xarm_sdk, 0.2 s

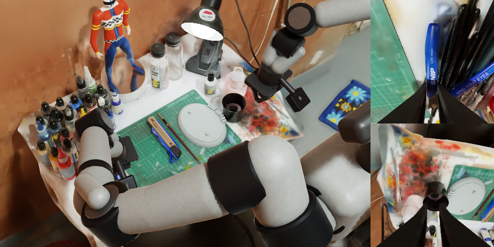R 352 -162 137, 14 2 -99, -13 99 0, 15. L 460 207 22, 14 -3 -99, 22 98 0, 14. Camera -152 451 1105, 46 -35 -81, -60 -80 0
right.set_servo_cartesian([351.8, -161.7, 137.2, -179.9, 7.8, -172.7])
right.set_gripper_position(145)
left.set_servo_cartesian([460.1, 207.4, 21.5, 179.8, 8.2, 167.2])
left.set_gripper_position(133)

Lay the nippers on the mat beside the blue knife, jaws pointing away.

right.set_servo_cartesian([352.0, -161.6, 137.1, -179.9, 7.8, -172.7])
right.set_gripper_position(154)
left.set_servo_cartesian([459.3, 202.0, 50.3, 180.1, 8.1, 170.0])
left.set_gripper_position(0)
